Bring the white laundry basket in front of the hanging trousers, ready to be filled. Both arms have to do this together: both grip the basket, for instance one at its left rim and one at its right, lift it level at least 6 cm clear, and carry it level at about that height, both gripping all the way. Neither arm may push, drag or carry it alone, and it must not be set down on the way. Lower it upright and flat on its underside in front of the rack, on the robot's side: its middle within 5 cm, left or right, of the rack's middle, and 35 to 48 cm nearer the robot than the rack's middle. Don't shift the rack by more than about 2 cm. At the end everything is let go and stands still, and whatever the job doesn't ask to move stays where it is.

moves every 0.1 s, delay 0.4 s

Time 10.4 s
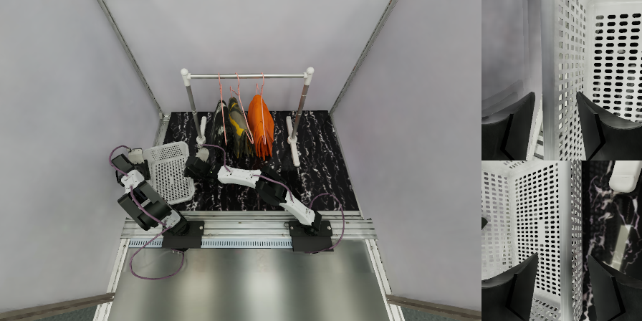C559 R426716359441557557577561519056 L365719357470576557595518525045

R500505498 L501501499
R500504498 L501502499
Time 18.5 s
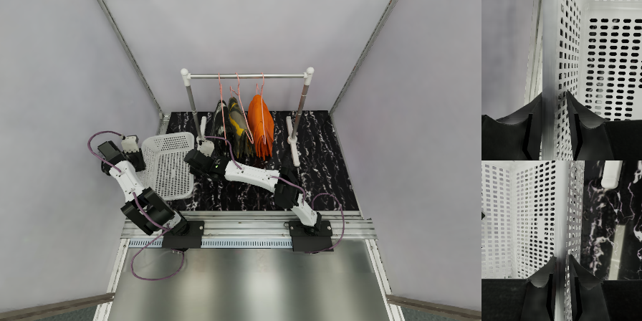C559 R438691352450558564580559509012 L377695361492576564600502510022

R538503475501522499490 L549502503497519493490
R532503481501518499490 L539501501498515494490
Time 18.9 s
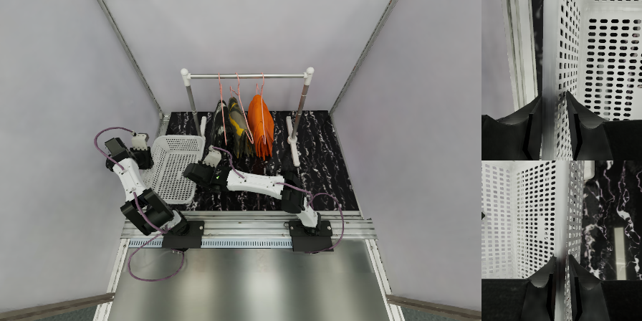C559 R446691343464559572581559492012 L389695364507577564600499490021

R535510486503512494490 L538499496498509495490
R539514485503511492490 L542500492498507493490
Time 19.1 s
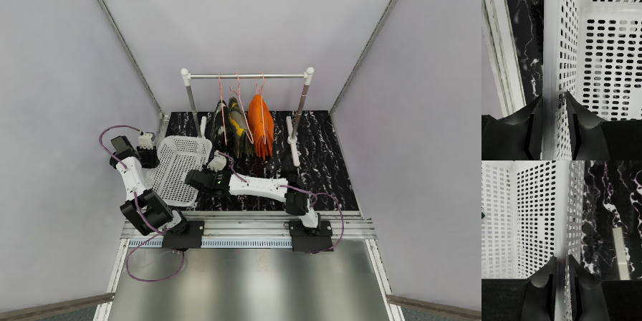C559 R450691339470560574580558485012 L395696365515577562598495482020

R543520485503509489490 L544503490497506492490
R540523487503508489490 L540505490497505492490
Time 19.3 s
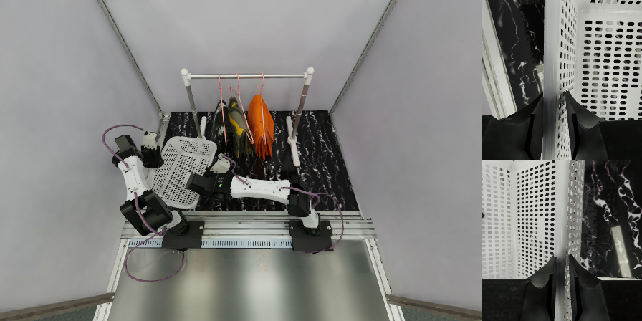C559 R454690337473561575578559480012 L400695365520577560597492477020

R544524488503506486490 L542503488497503492490
R547526488503505484490 L543504486497502492490
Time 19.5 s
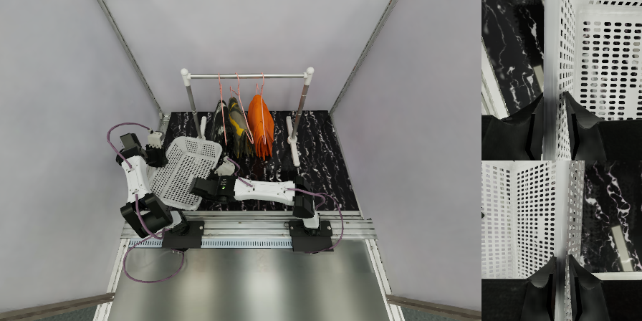C559 R458689334476561575577559477012 L406694365524577559596491473019

R543527490504504483490 L538504486497501493490
R547528491504503481490 L540502485497500493490
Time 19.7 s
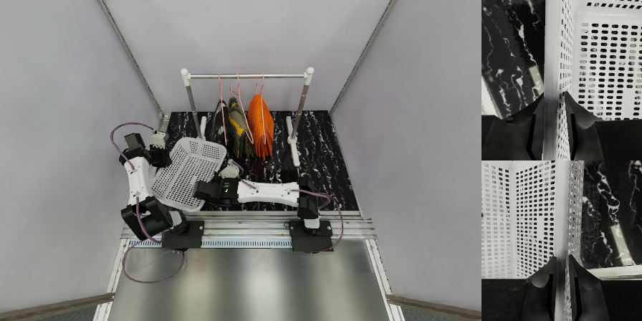C559 R463690332478563575577559473012 L412694364528577558595488470018

R549531492504501480490 L541501484497499494490
R546533494504501480490 L537503485497499494490
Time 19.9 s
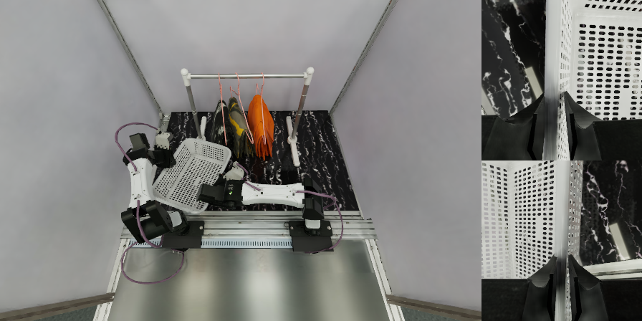C559 R469690329480564574576558471012 L419695362531576556594484469017

R551534493504499478490 L539502482498497494490
R552536493503498477490 L539502480498496495490
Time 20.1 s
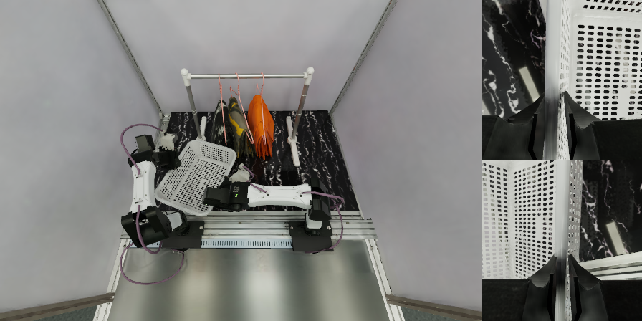C559 R473690327481564574576558470012 L422694361533576556593483469016

R548538495503498476490 L535502482498496496490
R551537495503496476490 L536501480497495496490
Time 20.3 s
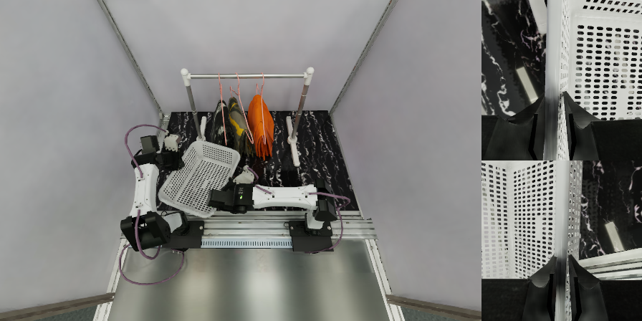C559 R478690325481564574576558469012 L428695359534576556593482468016

R553538495503494475490 L537502478497493496490
R549540495503494475490 L534504480496494496490
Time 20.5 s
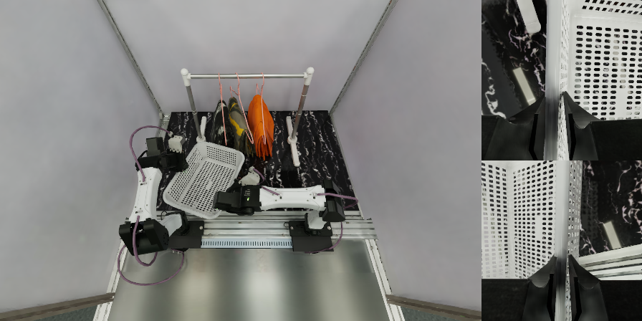C559 R483690324481565574576557470012 L433695357534576556593481469016

R552538495503492475490 L535504476496492496490
R552537496503491475490 L535505475496491496490
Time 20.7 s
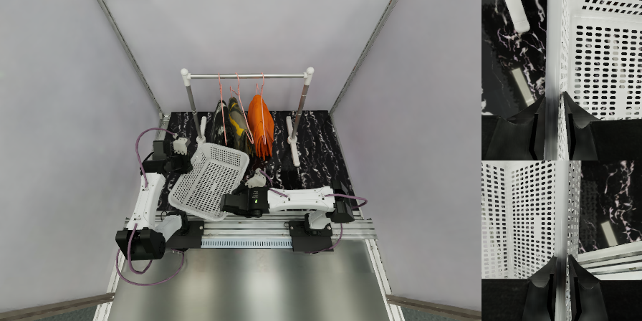C559 R488690322481565574577557470012 L437694355533575558594482470016

R548538496503491475490 L531507477496492496490
R550535498503490475490 L532505476496490496490
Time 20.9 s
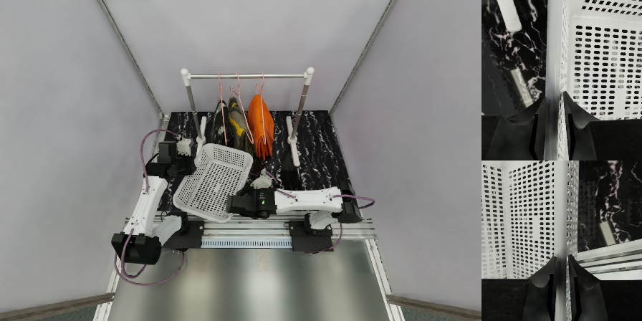C559 R496691321479565573577557472012 L444693352531575559595482473015

R551534499503488475490 L533505476496489496490
R546535500503489476490 L529506479496489497490
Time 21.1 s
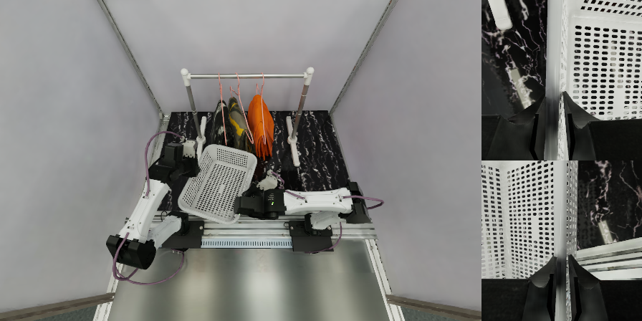C559 R500692320478565573578556473012 L448693350529575560595482475015

R549535502503487476490 L531507478496488497490
R549535505503486476490 L531508479496486498490
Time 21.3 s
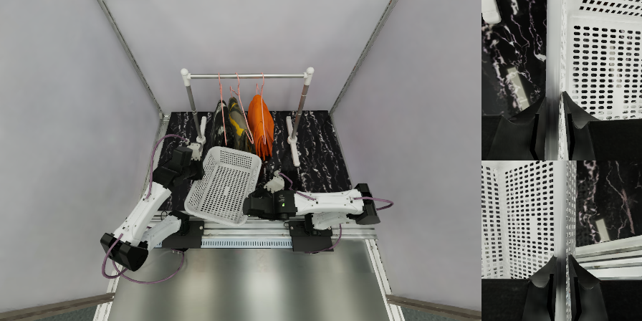C559 R508692319475565572579556477012 L454693347528574561596482479014

R543535505503487476490 L526508481496487499490
R540543507503488477490 L525515484497488498490
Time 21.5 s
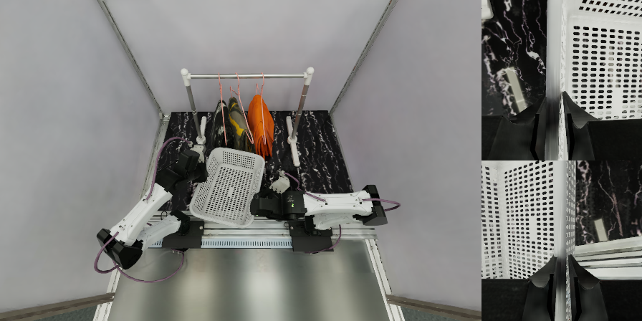C559 R513692318472565571580557479012 L458693344527574562596481481014

R535551509503488477490 L520524487497488499490
R527551508502489478490 L514524489497490500490
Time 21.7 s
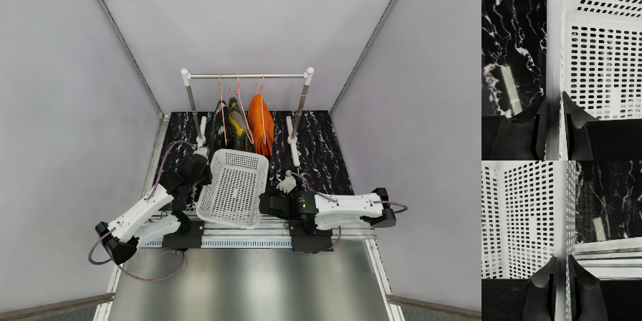C559 R519693318469565570581557483012 L463694342524574563597480486014

R522558505501491477490 L510535491497493499490
R515559504501493477490 L505538494498496499490
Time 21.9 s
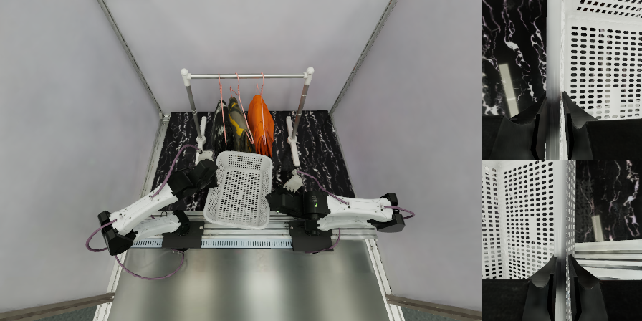C559 R525695319466565568581557487012 L468695340522574564597479490014

R510561503501494479490 L501540495498497500490
R510556502501495480490 L502534497
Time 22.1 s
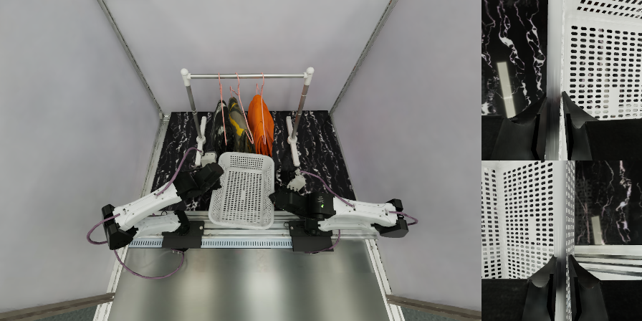C559 R528699320463564568581557490012 L471698338519574564598480495013

R511549501501496481490 L503527499
R512546501501496480490 L504523499
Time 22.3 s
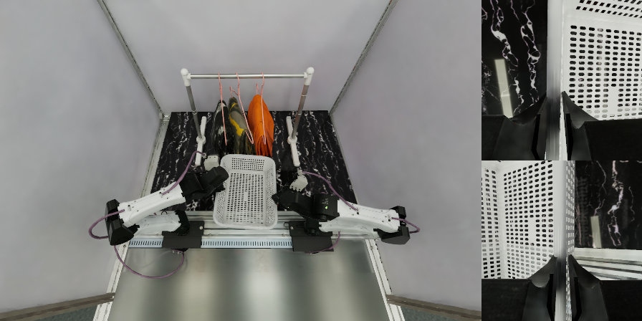C559 R530703321463564568582556492012 L471703338518575564598479498013

R512542500501497481490 L505520499
R512539501501497481490 L505517499
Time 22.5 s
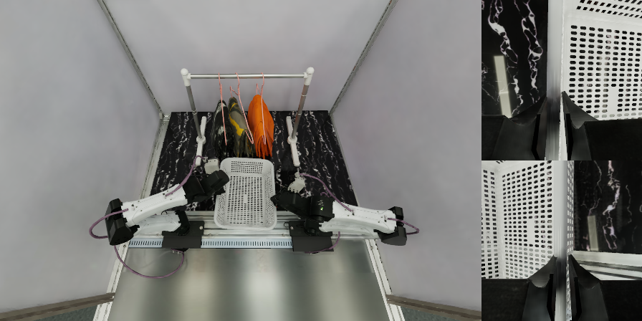C559 R529709321463564567583555493012 L471709337516576563598479500013

R513534500501497481490 L505513499
R513533500500497482490 L504513498
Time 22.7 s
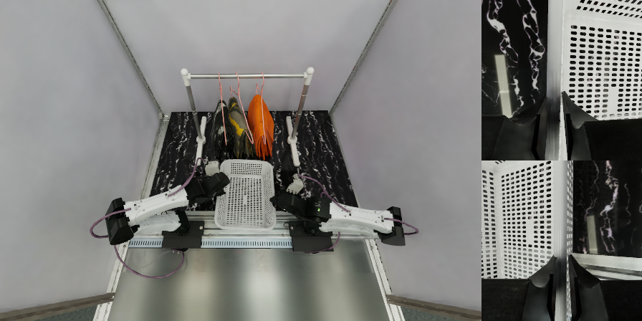C559 R529713321463564567583555493012 L471712337516576563598479500013

R513535499499497482490 L504514497
R512537498499497483490 L504516497
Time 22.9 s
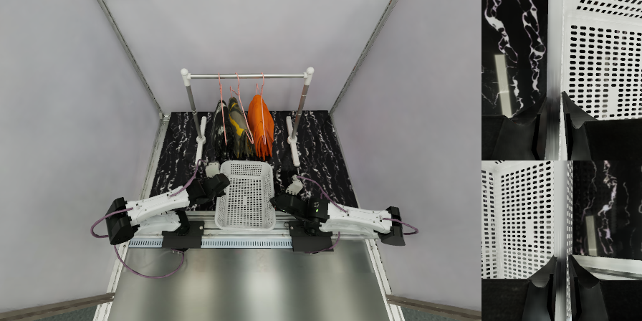C559 R529715321463564568583555493012 L471714337516575564598479500013

R512538497498497483490 L504517496
R512537495497497483490 L504515495
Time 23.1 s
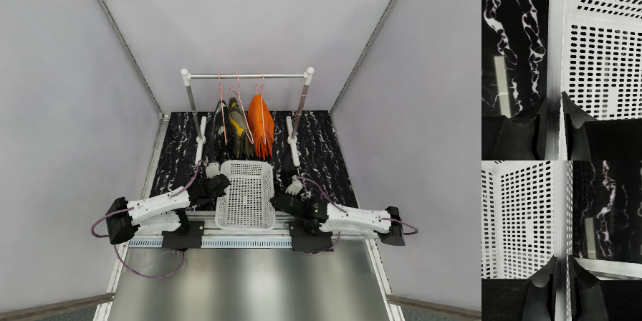C559 R530715322464563568584554494012 L471715338516575565598479500013

R512535495496497483490 L504514493497502500490
R512533493495497483490 L503513493496502501490
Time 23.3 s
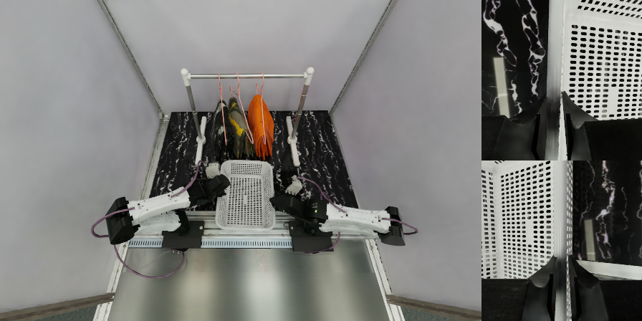C559 R530716322464562569584554495012 L471716338516574566598479501013

R512533493495497483490 L503512492496502501490
R512533493495497483490 L503512492496502501490
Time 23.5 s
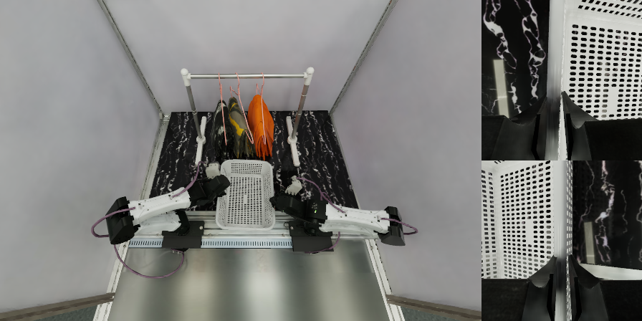C559 R530717323464561570584554496012 L471716339516573567598479501013

R512533493495497483490 L503512492496502501490
R512533493495497483490 L503512492496502501490
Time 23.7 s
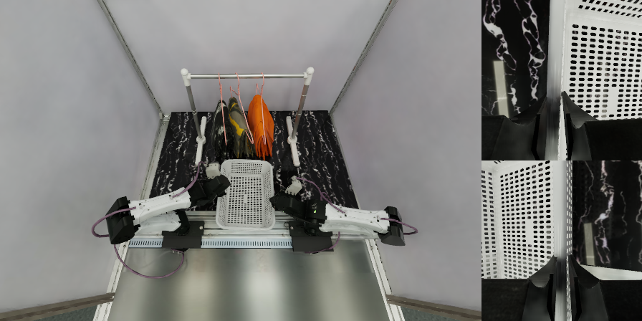C559 R530717323464561571584554496012 L471716339516573567598479500013

R512533493495497483490 L503512492496502501490
R512533493495497483540 L503512492496502500540
R512533493495497483540 L503512492496502500540
R513533494495497483540 L503511492496502500540
R520536494495498480519 L501508495498501500519
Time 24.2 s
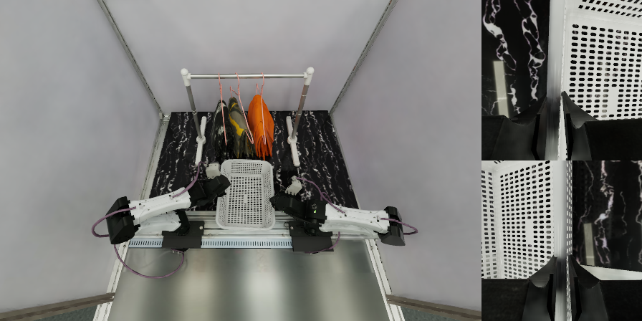C559 R529717323464561571584554496014 L471716339516573567598479500015

R521531494496499481515 L499507496499500501515
R519524496498499483508 L498507497499500501508
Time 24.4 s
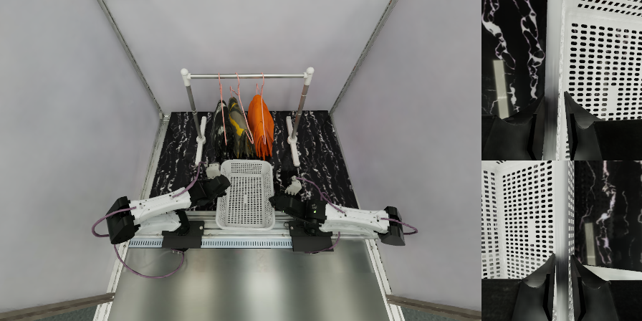C559 R528716323462560570582557496048 L472717338517574565598479499049

R519523496498499484500 L498507497
R519523497498499484500 L497507497
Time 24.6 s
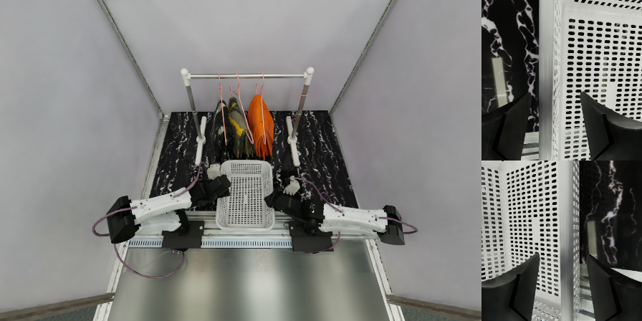C559 R528719322463563569584554496059 L472718337518574564598478499060

R519523497498499484500 L497507498
R519523497498499484500 L497507498
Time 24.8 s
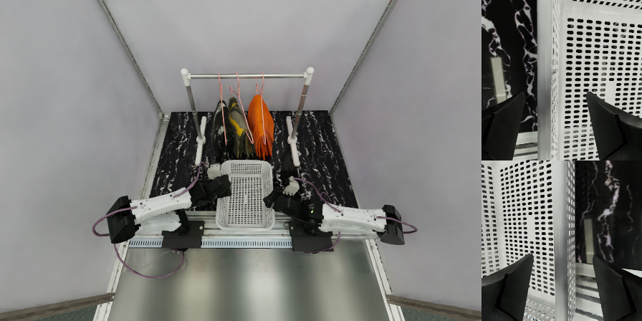C559 R528719322463563568584554496067 L472718337518574564597478498067

R519523497498499484500 L497507498
R520521497498499484500 L496505497
R521520497498499484500 L496503497
R526512498498499484500 L494494495
R530506499498499483500 L492485492
R537492501498499483500 L489470489
R541480503498499482500 L488455487
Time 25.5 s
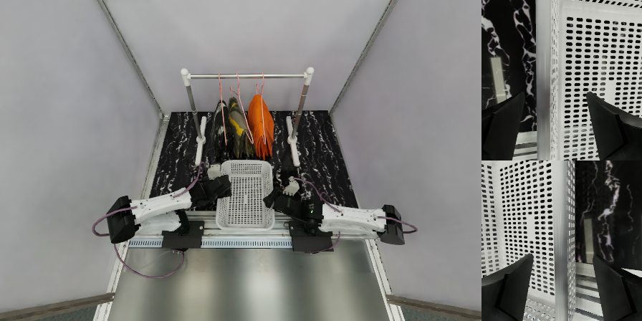C559 R528719322463563568584554496067 L472718337518575564597478498067

R543474503497498482500 L487447487
R545477500496497480500 L482448485499497502500
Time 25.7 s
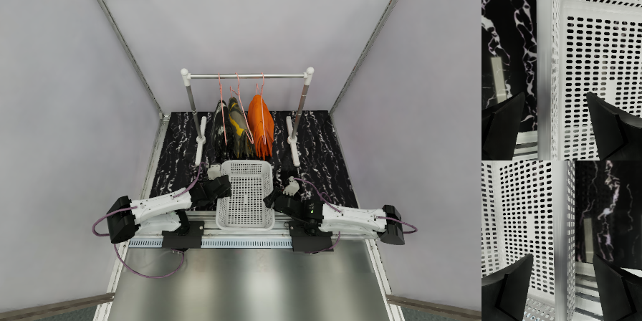C559 R529719322463563568584554496067 L472718336518575564598479498067

R541488496494496479500 L479460486499497505500
R536497492493495478500 L478468488499496506500
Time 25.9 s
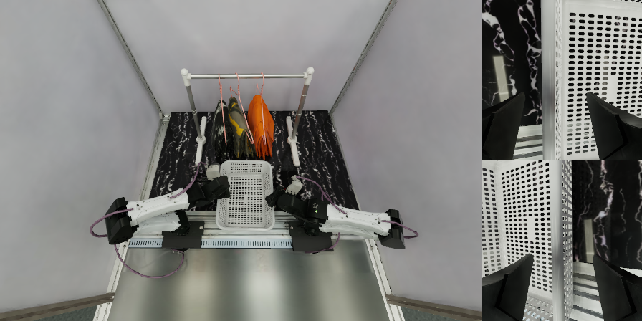C559 R532713324463561570583555495067 L471712335520575564597477497067

R526508489492494480500 L480482492499496506500
R520515489492494482500 L482490496500495505500
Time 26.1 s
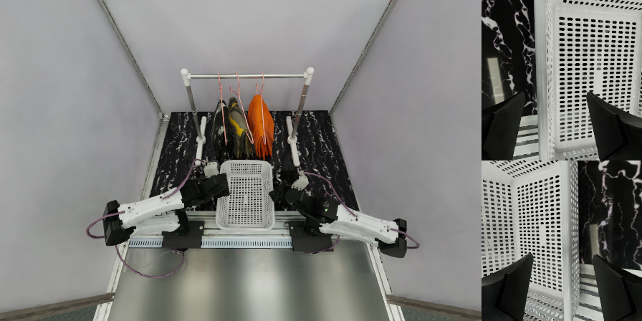C559 R536703326463558572581558495067 L472703333523574564596474495067

R515518490492495484500 L486495500501495504500
R514518491493497485500 L489495501502496503500
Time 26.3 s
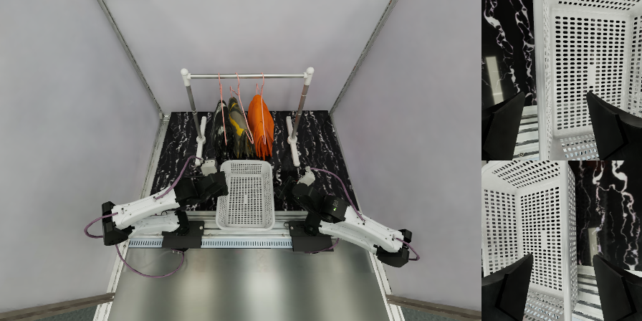C559 R540699327465559573583556495067 L471697331523574563597475495067

R512516493493498486500 L492494502503496502500
R512515493494498486500 L493493503503497501500
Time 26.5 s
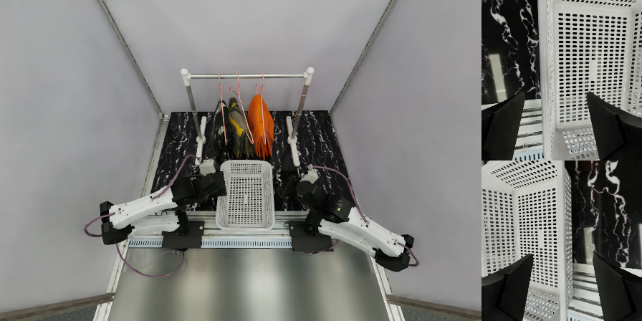C559 R541698326465561571585553497067 L469696330520576562597477496067

R512515494494499487500 L494493503503497501500
R512515494494498487500 L493493504503496501500
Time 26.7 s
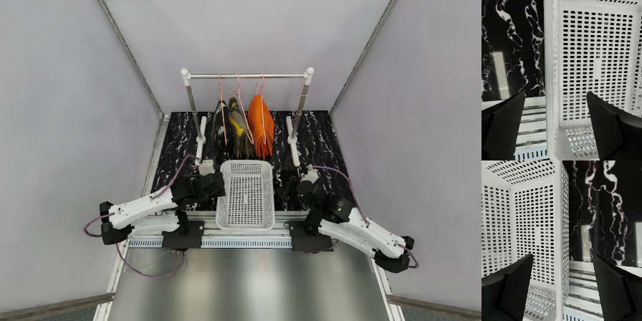C559 R542699326465562571585552497067 L468696329519577561597478497067

R512514495494499487500 L493493504503496501500
R512514495494499487500 L494493504503497501500
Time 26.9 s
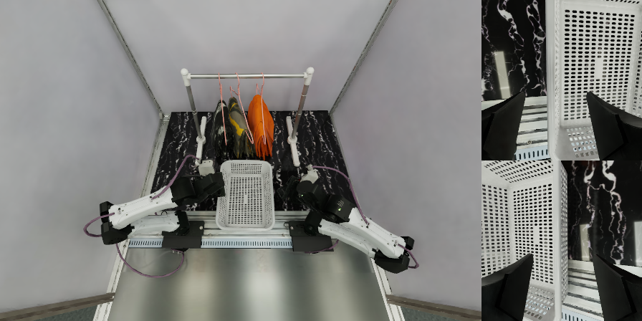C559 R542699326465562571585552497067 L468696329519577561598478497067

R511514495494499487500 L494493504503496501500
R511514495494499487500 L494493504503496501500
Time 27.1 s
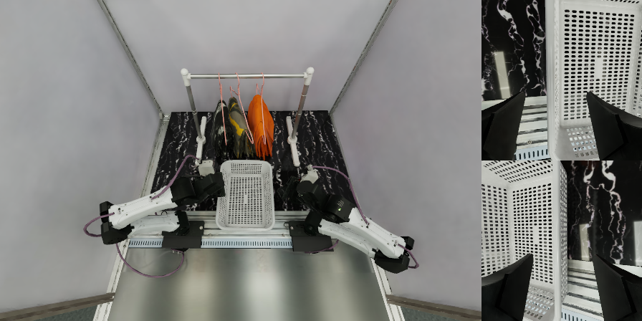C559 R542699326465562570586552497067 L468696329519577561597478497067

R511514495494499487500 L493493504503496501500
R511514495494499487500 L493493504503497501500
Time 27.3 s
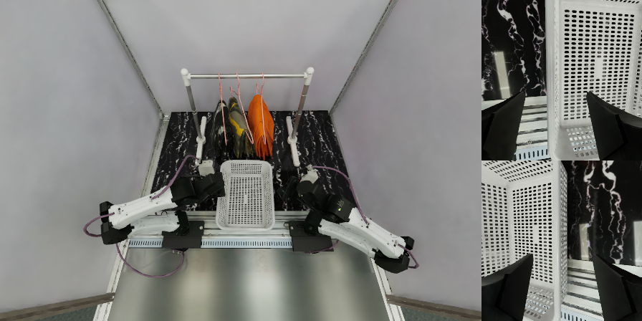C559 R542699326465562570586552497067 L468696329519577561597478497067

R512514495494499487500 L494493503503497501500
R511514495495499488500 L494493503503497501500
R510512495496499491500 L494493504503497501500
R509509496497500493500 L494493504503497501500
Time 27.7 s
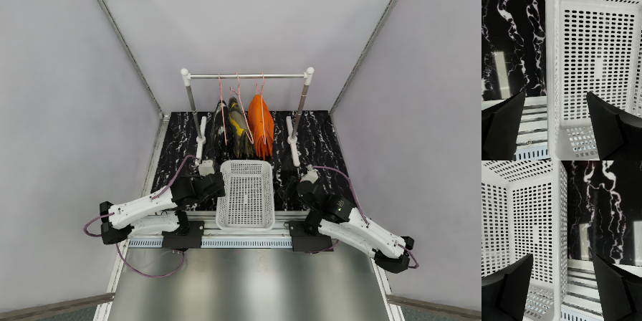C559 R542699326465562570586551497067 L468696329519577561597478497067

R508508497497500493500 L494493503503497501500
R508508497497500494500 L494493503503497501500
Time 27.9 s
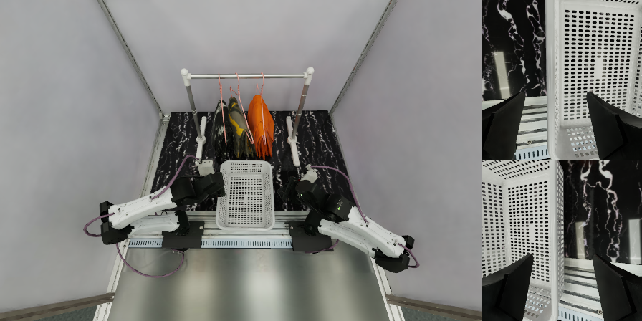C559 R543700325467565568588547497067 L468696329519577561597478497067

R507508497497500494500 L494493504503497501500
R507507497497500494500 L494493504503497501500
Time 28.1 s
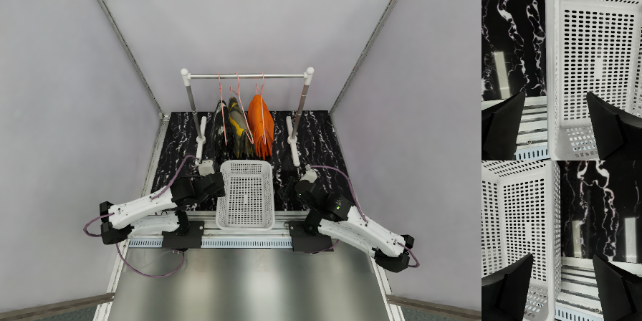C559 R543700325468566568588547497067 L468696329519577561597478497067

R507507497497500494500 L494493503503497501500
R507507497497500494500 L494493503503497501500
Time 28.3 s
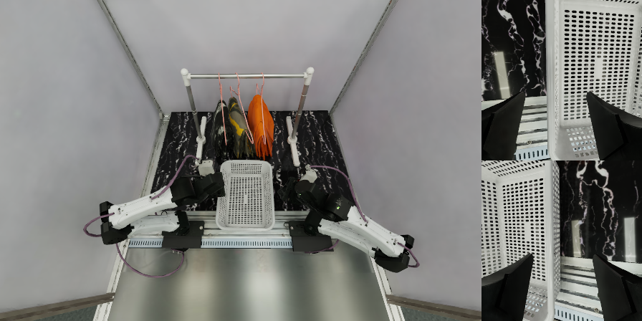C559 R543700325468566568589546497067 L468696329519577561597478497067

R507507497497500494500 L494493504503497501500
R507507497497500494500 L494493504503497501500
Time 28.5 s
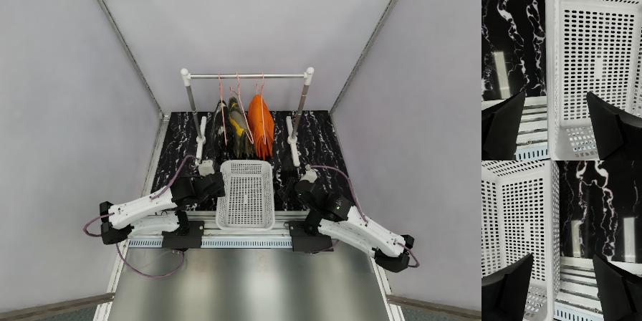C559 R543700325468566568589546497067 L468696329519577561597478497067

R507507497497500494500 L494493503503497501500
R506507498498500495500 L493493503503497501500
R504505498498500496500 L494493504503497501500
R503503499 L494493503503497501500
R502502500 L494493504503497501500
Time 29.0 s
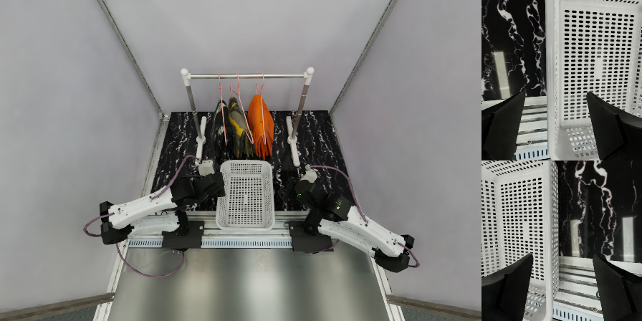C559 R544701325469567567590544497067 L468696329519577561597478497067

L494494504502497501500
L494494503502497501500
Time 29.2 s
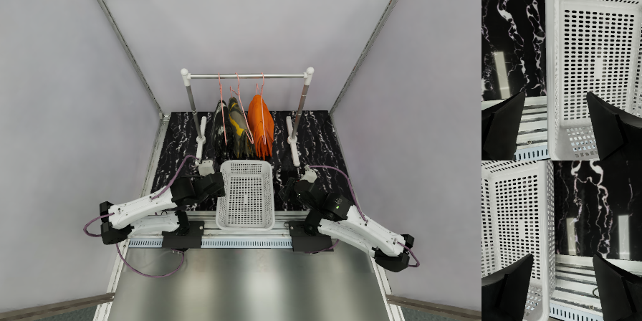C559 R544702324470568567590543497067 L468696329520576561597478497067

L494493503503497501500
L494494503503497501500
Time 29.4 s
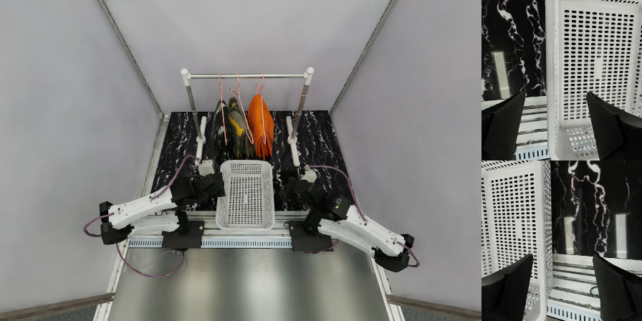C559 R545702324471569566591542497067 L468696329520576561597478497067

done
